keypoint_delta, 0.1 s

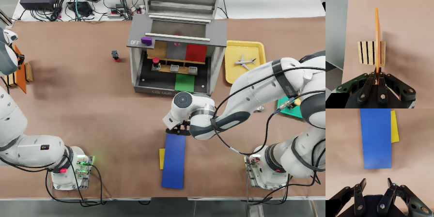R 72 987 268, 0 100 0, -99 0 11, 70. L -873 915 603, -22 97 -13, 91 25 32, 5. Camera 1042, -1 94 35, 100 1 0

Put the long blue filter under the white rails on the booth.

R500500500504500500496500500 L496487515498500512506504515
